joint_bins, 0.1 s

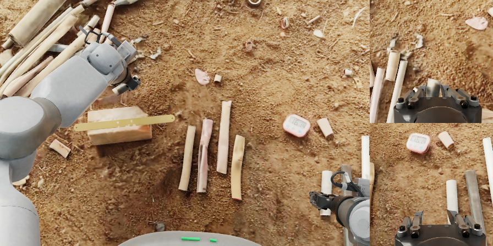R joints -31 22 -49 104 100 -16 32, 345 -301 106, 34 10 -94, -1 -99 -10, 47. L joints 0 -67 76 -34 -69 29 17, 641 245 62, 30 -11 -95, -60 -79 -10, 28. Camera 125 35 1239, 32 3 -95, 11 -99 0

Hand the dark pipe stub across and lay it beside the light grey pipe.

130 132 131 131 135 127 127 129 125 140 118 107 113 140 117 0
